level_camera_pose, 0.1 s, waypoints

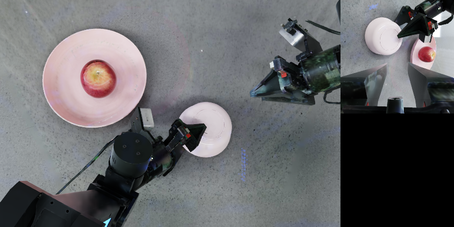R 158 546 155, -67 73 -12, -74 -67 4, 33. L 45 668 100, 69 52 49, -40 85 -34, 77. Camera 719, 0 98 22, 100 0 0
R540636289433573488426433504033 L511667275569552549460585466077

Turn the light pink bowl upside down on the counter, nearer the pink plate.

R540637289433573488426433505034 L511667275569553550459585467078
